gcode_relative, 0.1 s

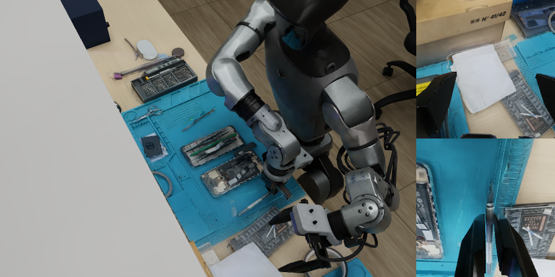R 127 134 39, 0 1 -100, -14 99 0, 7. L 222 282 158, 75 -30 -59, -36 -93 3, 82. Camera 459 465 857, -26 -53 -81, -89 45 0

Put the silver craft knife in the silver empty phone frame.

T1 G91 G1 X5.2 Y-27.9 Z0.0 A0.3 B0.1 C-1.7 S0.0
